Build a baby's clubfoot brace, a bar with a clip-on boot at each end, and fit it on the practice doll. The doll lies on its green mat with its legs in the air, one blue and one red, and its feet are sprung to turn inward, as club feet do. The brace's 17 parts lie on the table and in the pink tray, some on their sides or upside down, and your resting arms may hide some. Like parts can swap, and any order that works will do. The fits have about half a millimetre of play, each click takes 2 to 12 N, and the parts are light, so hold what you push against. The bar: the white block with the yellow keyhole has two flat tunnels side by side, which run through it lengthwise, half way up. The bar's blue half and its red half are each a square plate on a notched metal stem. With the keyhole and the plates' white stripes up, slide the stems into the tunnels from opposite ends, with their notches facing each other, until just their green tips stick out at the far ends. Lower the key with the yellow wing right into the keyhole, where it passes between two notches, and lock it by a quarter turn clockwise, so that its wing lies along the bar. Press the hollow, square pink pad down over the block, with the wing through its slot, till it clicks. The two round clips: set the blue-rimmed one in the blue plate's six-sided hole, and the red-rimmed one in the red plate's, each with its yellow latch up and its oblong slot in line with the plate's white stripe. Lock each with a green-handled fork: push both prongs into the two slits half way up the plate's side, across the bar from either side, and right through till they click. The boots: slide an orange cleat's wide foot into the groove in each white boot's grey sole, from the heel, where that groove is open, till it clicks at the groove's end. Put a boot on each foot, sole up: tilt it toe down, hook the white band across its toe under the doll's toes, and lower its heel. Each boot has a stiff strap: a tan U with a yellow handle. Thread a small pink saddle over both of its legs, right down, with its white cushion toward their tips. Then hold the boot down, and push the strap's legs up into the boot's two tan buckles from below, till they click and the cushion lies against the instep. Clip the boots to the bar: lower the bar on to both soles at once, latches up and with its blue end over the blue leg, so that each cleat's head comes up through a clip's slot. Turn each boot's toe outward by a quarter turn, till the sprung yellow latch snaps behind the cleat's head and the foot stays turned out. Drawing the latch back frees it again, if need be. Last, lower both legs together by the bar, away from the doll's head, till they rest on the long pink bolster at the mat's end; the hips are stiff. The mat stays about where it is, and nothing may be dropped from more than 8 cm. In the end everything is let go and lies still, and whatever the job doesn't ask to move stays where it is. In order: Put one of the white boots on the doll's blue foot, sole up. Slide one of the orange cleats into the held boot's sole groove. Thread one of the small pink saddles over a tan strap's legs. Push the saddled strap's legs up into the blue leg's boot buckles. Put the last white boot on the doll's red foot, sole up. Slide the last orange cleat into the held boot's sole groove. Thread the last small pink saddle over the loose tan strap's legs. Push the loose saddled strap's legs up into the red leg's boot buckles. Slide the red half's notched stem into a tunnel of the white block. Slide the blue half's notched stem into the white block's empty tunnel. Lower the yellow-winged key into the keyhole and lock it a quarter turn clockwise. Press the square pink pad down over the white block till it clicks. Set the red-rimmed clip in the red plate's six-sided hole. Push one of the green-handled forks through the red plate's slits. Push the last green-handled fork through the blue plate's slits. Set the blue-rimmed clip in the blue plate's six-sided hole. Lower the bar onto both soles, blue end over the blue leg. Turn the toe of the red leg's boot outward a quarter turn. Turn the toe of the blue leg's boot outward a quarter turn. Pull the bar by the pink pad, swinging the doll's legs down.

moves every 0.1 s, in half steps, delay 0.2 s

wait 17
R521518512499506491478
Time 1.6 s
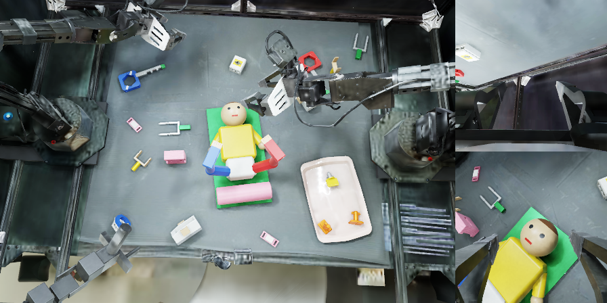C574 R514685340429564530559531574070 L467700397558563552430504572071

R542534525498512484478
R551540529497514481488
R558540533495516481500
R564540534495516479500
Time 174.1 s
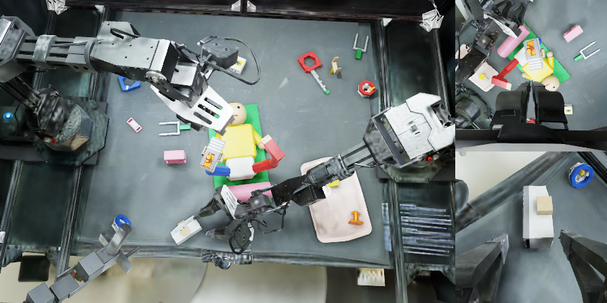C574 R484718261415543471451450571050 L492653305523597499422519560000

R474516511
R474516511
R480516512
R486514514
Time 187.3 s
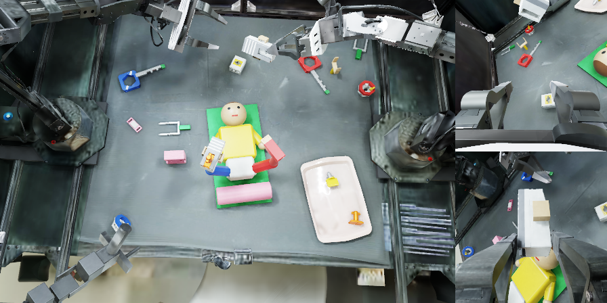C574 R524665359415550515547561563031 L499684378585553498467550420053

R473564554465512497490 L497508503
R479552550471510497490 L497508501
R484538535481506499490 L497508503
R488534532484506498490 L497506501
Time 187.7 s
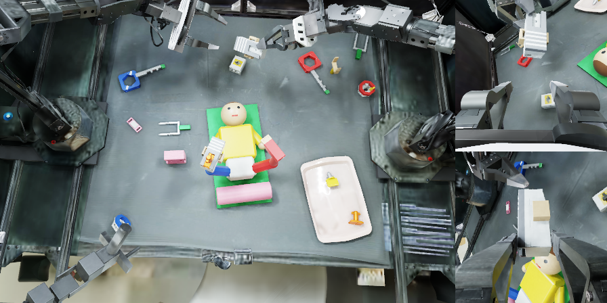C574 R519675367416554509552573545031 L499684378585553498467550420053

R488534530486506499490
R490534531486506499490
R490532531486506499490
R491530529487504499490
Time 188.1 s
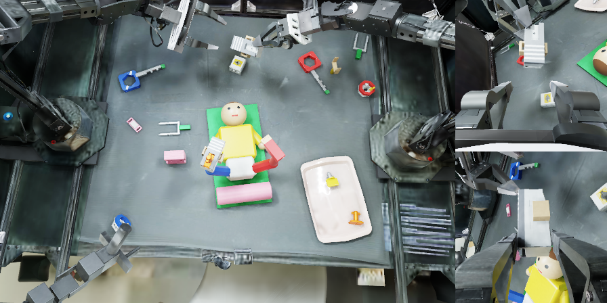C574 R518679370416555507553577536031 L498685378584553498467549419053

R492528525489504500490
R492528525490504498490
R492528525490504498490
R493522523492502499490
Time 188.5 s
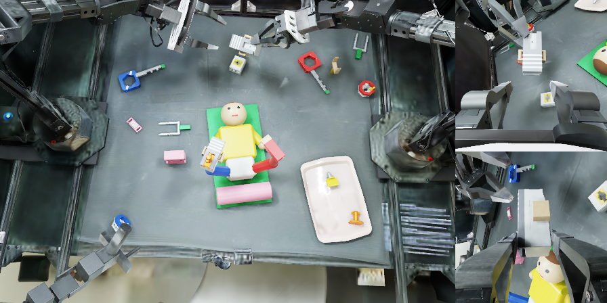C574 R517681373416554506553579530031 L498685378584553498467549419053

R496520520494502500490
R498516516
R499516514
R498516512
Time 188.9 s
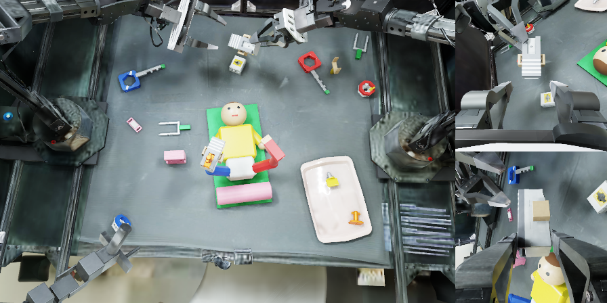C574 R516682374416554505553580527031 L498685378584553498467549419053

R498518512
R498516512
R499518514
R499518514
R498518512
R497516514
R499518514
R498518512
R498518512
R498518512 L519504495
R498516512 L536508490
R499518513 L539504489
R499518513 L538498491
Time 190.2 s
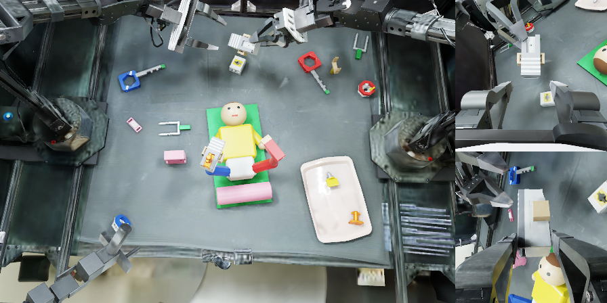C574 R516682374416554505553580527031 L499686378584554499467549419053

R498518512 L534496496499500497500
R498516512 L530498499
R498518512 L525494497
R498518512 L520492497
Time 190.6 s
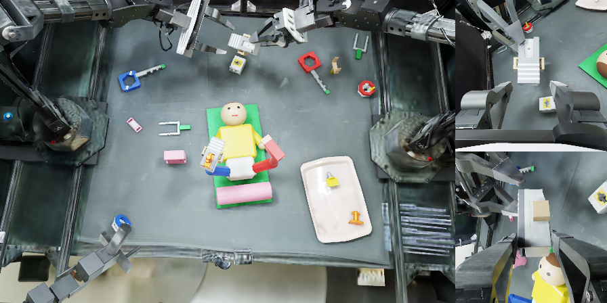C574 R516682374416554505553580527031 L504689377584555498467548419053

R498516512 L522492498
R498518512 L522496498
R497516514 L524496499
R498518512 L520496497
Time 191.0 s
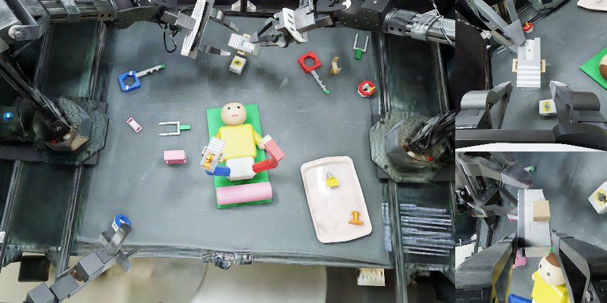C574 R516682374416554505553580527031 L506690377584555498467547418053

R499518513 L516490498
R498518512 L511488498
R498518512 L510486497
R499518514 L510488497
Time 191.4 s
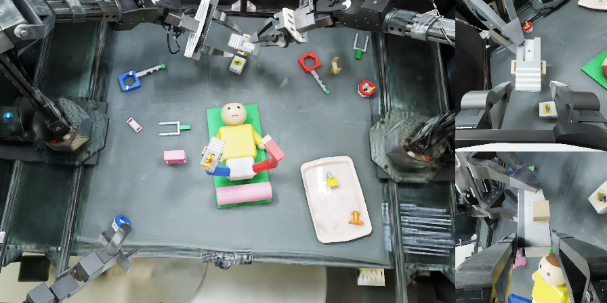C574 R516682374416554505553580527031 L508691377584555498467547418053

R499518513 L510488497
R498518512 L509488499
R498518512 L510486497
R498520512 L508488497
R498518512 L507490498
R498518512 L507490498
R500510511 L505492498
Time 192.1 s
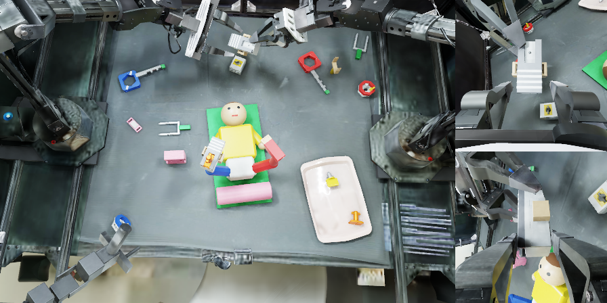C574 R516683374416554505553580527031 L509691377584554498467547418053

R499504508 L505492498
L505492498
L504494500
L504492500
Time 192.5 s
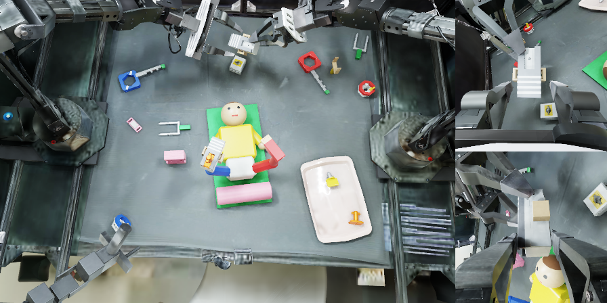C574 R516684376416555505554580526031 L509690377584554498467547418053

L504492500
L503494499
L503494499
L503494499
L503494499
L503494499
L503494499
L503494499
L503494499
L502496501
L502494501
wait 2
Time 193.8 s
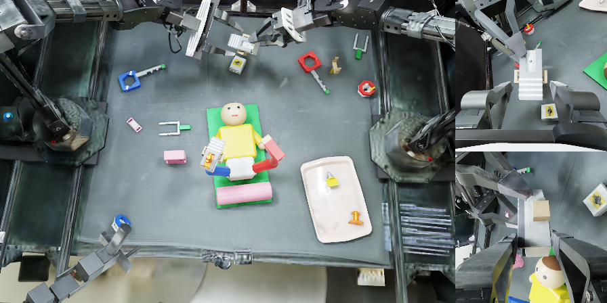C574 R516684376416555504554580526031 L509690377584554498468548419053

L501502503
L502506507501500498500
L501512509499500497500
L498514512
L496510509
L496506509
L495506507
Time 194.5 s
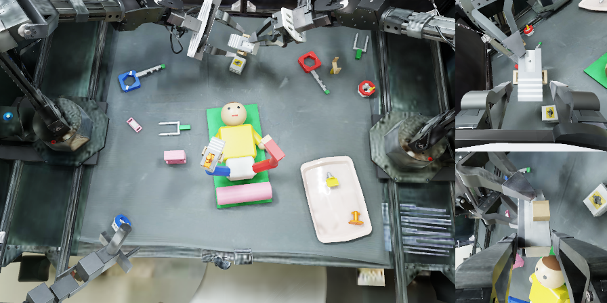C574 R516684376416555504554580526031 L510691377585553497467549419053

L497506507
L495504507
L496504505
L498504506
L497504507
L495504507
L495504507
L497504507
L495504507
L495504507
L498504506
L495504507
L495504507
L497504507
L495504507
L495506507
L498504506
L496506505
L495506507
L495506507
L493506508
L490508509
L493506506
L492508503
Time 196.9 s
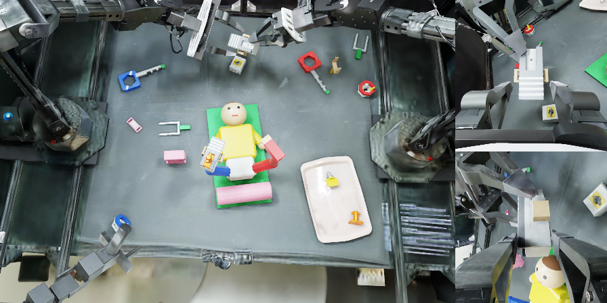C574 R516684376416555504554580526031 L510691377585552498468549419053

L496506500
L495506502
L493508502
L496506500
L496506500
L495506502
L493508502
L495506502
L496506500
L496506499
L496506500
L496506500498500499460
L496506500498500499460
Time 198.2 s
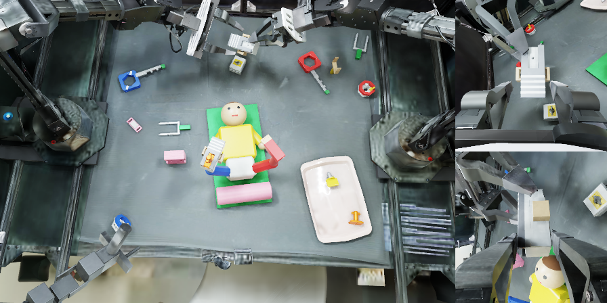C574 R516684376416555504554580526031 L509691378585552498468549419053

L496508500497498501461
L496508500497498501470
L495506502497498501470
L496506500497498501470
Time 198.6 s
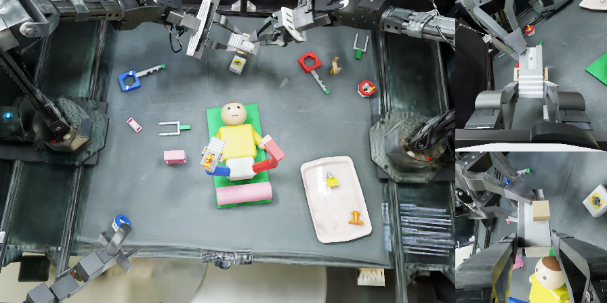C574 R516684376416555505554580526031 L509691378585552497468549419031

L496508500
L496504500
L496506500
L495506502
L496508500
L496506500
L496506500
L496508500
L496506500
L496506500
L496506500
L495506502
L496504500
L496506500
L496504500
R500500500500500500526 L496504500
R501500498500500500526 L496504500
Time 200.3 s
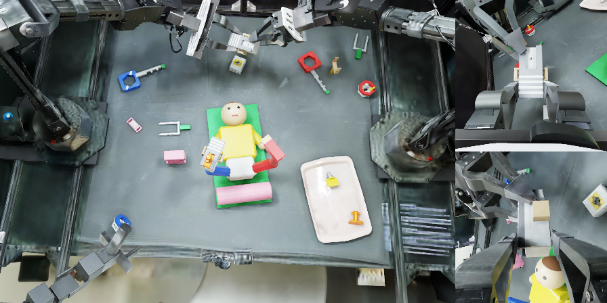C574 R516684376416555505554580526031 L509691378586552497468549419031

R500500500500500500521 L496504500
hold
hold
hold
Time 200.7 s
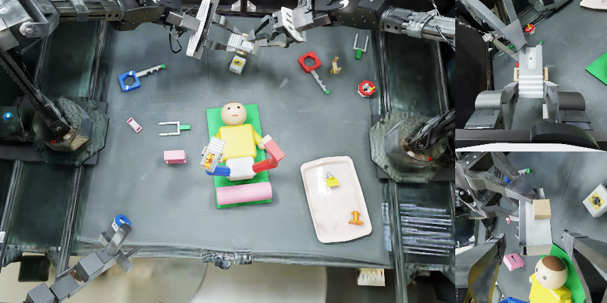C574 R516684376416555505554580526055 L509692378585552498468549419031

R524486499
R546466499
R555472474494500498500
R557486453489500496500
R542500452487498495500
